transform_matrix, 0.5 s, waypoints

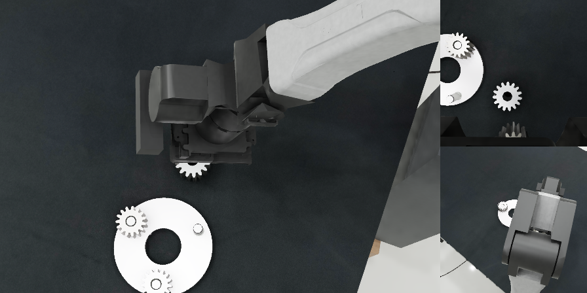R 325 133 87, 28 11 -95, 38 -92 1, 38. Camera 258 347 916, 9 -24 -97, -94 -34 0
matrix: 0.880 0.382 0.284 0.325 0.365 -0.924 0.111 0.133 0.305 0.006 -0.952 0.087; gripper: 0.038

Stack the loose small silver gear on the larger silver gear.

matrix: 0.850 0.407 0.334 0.381 0.381 -0.913 0.142 0.169 0.363 0.007 -0.932 0.080; gripper: 0.026
